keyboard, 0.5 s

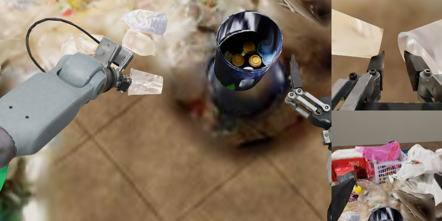R 246 687 300, -10 9 99, 99 0 10, 101. L -106 1175 439, 22 91 34, 84 0 -54, 26. Camera 1192, 0 96 29, 100 0 0

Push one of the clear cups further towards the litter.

L> d1 r3 w2
